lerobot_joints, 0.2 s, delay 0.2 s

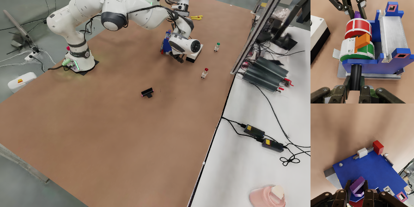R joints 0 56 33 -82 26 111 97, 509 -84 86, -55 59 -59, -82 -26 51, 26. L joints -63 25 17 -123 -86 160 104, 460 74 89, 16 -55 -82, -95 -30 2, 20. Camera 859 -1163 863, -24 55 -80, 88 47 6
{"right_j1.pos": -0.3, "right_j2.pos": 56.3, "right_j3.pos": 33.2, "right_j4.pos": -81.7, "right_j5.pos": 25.6, "right_j6.pos": 111.5, "right_j7.pos": 97.4, "right_grip.pos": 30, "left_j1.pos": -62.9, "left_j2.pos": 25.2, "left_j3.pos": 16.7, "left_j4.pos": -123.3, "left_j5.pos": -85.9, "left_j6.pos": 159.9, "left_j7.pos": 104.2, "left_grip.pos": 23}

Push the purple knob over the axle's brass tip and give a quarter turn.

{"right_j1.pos": -6.2, "right_j2.pos": 46.3, "right_j3.pos": 39.0, "right_j4.pos": -101.9, "right_j5.pos": 29.4, "right_j6.pos": 134.6, "right_j7.pos": 79.9, "right_grip.pos": 0, "left_j1.pos": -62.8, "left_j2.pos": 25.2, "left_j3.pos": 16.7, "left_j4.pos": -123.3, "left_j5.pos": -85.9, "left_j6.pos": 159.9, "left_j7.pos": 104.1, "left_grip.pos": 0}
